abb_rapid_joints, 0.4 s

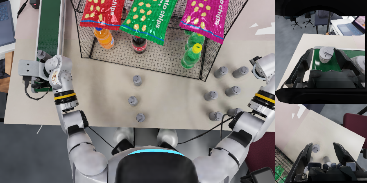R joints -53 -58 -9 40 92 53 -78, 326 -390 120, 29 -49 -82, -86 -51 0, 59. L joints -44 36 12 27 -54 19 91, 275 423 125, -10 87 -48, 99 10 -2, 59. Camera 131 9 707, 17 6 -98, 4 -100 -5
T_ROB_R: MoveAbsJ [-53.0,-57.8,-9.5,39.9,92.5,52.7,-78.1], vmax, fine, tool0;
T_ROB_R: g_MoveTo 59.1;
T_ROB_L: MoveAbsJ [-44.4,35.9,11.6,26.7,-54.0,19.2,91.2], vmax, fine, tool0;
T_ROB_L: g_MoveTo 59.0;

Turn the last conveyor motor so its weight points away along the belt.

T_ROB_R: g_MoveTo 59.7;
T_ROB_L: MoveAbsJ [-52.8,20.2,28.8,12.2,-30.3,39.4,91.7], vmax, fine, tool0;
T_ROB_L: g_MoveTo 60.4;
